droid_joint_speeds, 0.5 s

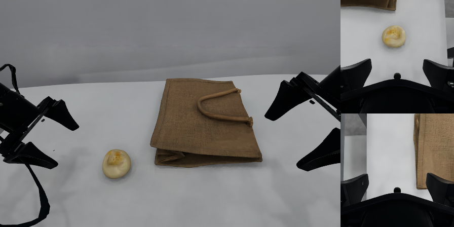R joints 2 85 -36 39 48 72, 211 -174 179, 0 47 -88, 100 -3 -1, 99. L joints 13 105 -46 -37 49 -50, 270 259 119, 0 -47 -88, -100 -2 1, 99. Camera 19 8 393, 77 3 -63, -1 -100 -5

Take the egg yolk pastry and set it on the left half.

[0.00, 0.00, 0.00, 0.00, 0.00, 0.00, 0.00, 0.01, 0.00, 0.00, -0.01, 0.00, 0.01, 0.00]
